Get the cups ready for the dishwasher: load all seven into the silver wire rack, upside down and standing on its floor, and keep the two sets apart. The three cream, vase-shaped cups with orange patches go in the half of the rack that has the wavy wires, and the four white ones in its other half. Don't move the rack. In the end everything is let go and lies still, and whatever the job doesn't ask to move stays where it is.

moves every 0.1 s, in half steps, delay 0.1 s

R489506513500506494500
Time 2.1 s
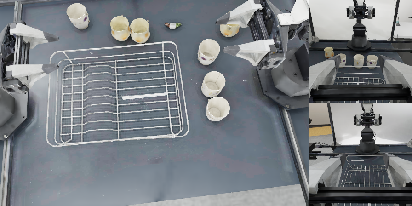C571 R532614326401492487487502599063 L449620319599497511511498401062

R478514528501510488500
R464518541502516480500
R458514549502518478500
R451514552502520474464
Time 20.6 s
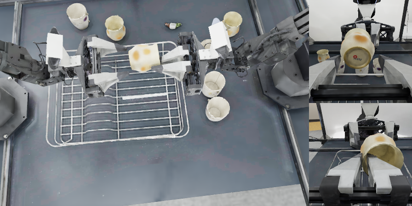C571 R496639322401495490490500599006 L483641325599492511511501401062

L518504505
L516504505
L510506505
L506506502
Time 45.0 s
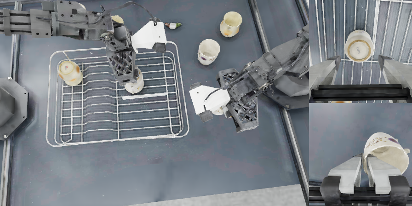C571 R544665301490599494474504596004 L481665333524597505515501401062

R479424510479500540497 L500444500512500453500
R481434510479500538497 L500446500510500453500
R477440514481502539497 L500450498510500453500
R473442514481504541497 L500450498510500453500
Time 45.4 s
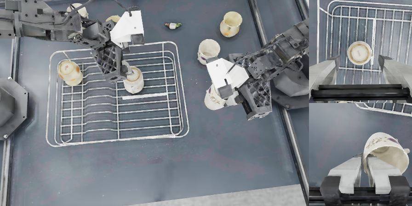C571 R541652303466592481473510596004 L481656332549586511516503401062

R468450517483504541497 L496452498510500453500
R466454519485506541497 L494454498510500453500
R462462525485508541497 L492456495508500452500
R458468527487510541497 L493458493508502452500
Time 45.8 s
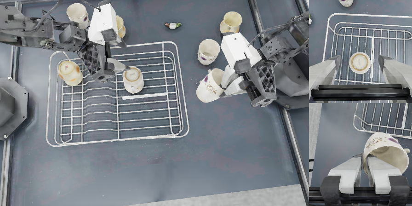C571 R536644306444579474473512595004 L479648332572568515517504402062

R453478530489512541497 L487462493508502452500
R451486530491512541497 L483466491508502452500
R451494532493512542497 L475474488508504452500
R449496532493512542497 L469486485508504454500
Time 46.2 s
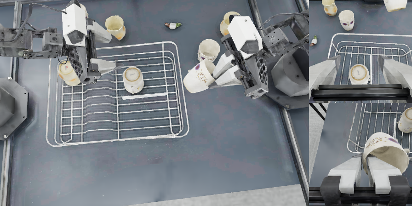C571 R528642311425561474477512597004 L476642330588544516516504401062

R447496532494512544497 L472494480506506454500
R447498530494512544497 L476500474504508454500
R445500530497512542497 L506504480504508454500
R444500527498512542497 L533504491502506456500
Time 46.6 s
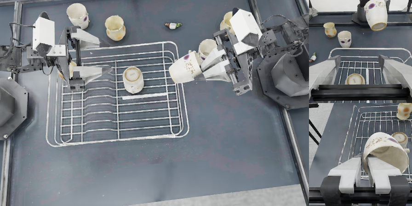C571 R519641316410539478481511598004 L472640326598516514513503401062

R440500527500512542497 L548508498501504462500
R438498525502512544497 L548508502501504468500
R440498521503512540497 L534506503500502480500
R449496516503510534497 L520500504501500490500
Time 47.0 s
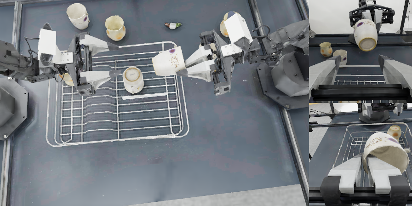C571 R509641319402516485485506599004 L479641326599497511511501401062

R457496512502508526497 L510500503
R467492509502506520497 L508500503
R469486507502504518497 L508500503
R471484506503504516497 L508502503
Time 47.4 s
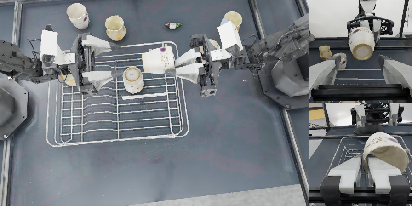C571 R503643320401505488488503599004 L479641326599496511511501401062

R473484506503504514497 L506500500
R476484504501504512497 L504500502
R476482504501504512497
R476484504501504514497
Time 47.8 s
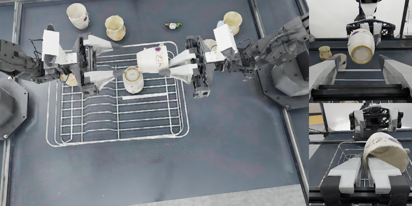C571 R500643321401501489489502599004 L480641326599496511511501401062

R478484504501502512497
R486484503501502510497
R492486503501502506497
R494484503501502506497
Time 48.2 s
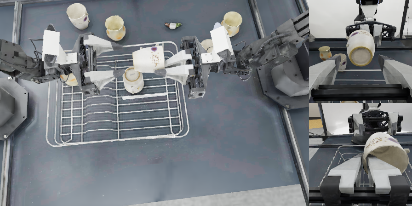C571 R498642321401497490490501599004 L480641326599496511511501401062

R494484503501502506497
R494484503
R496488504
R498494502
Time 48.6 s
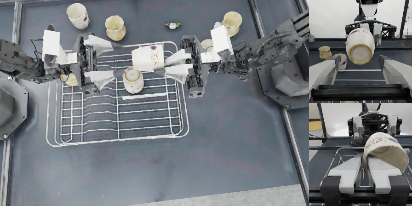C571 R498641321401495490490501600004 L480641326599496511511501401062

hold
hold
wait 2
L510502499
L520502500498502498500
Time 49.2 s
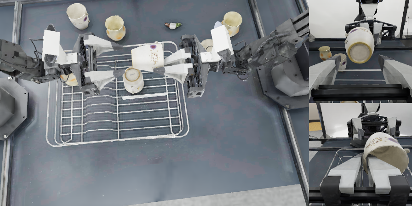C571 R497641321401495490490501600004 L480641326599496511511501401062

L530502501498504496500
L534502503
L532500503
L528500504
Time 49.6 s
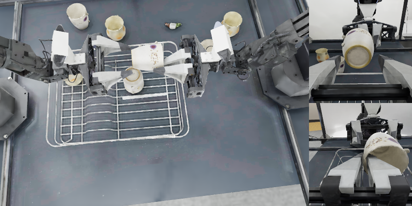C571 R497641321401495491491501600004 L486642326599494509509501400062

L520498504
L512498503
L506500502
hold
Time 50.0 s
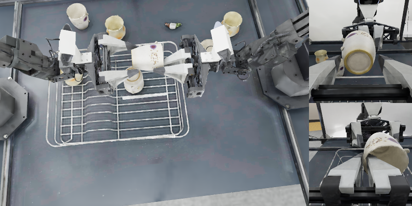C571 R497641321401495491491501600004 L489642326599494509509501400062

hold
hold
L500500500500502500460
L500498500500502500460
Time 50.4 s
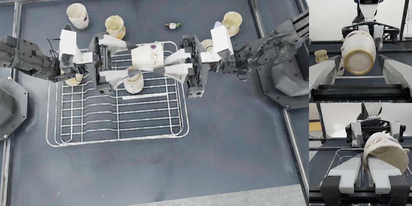C571 R497641321401495490490500600004 L489642327599494509509501400053

L500500498500500500460
L500498500500500500460
L500498498500500500460
R500500500500498500515
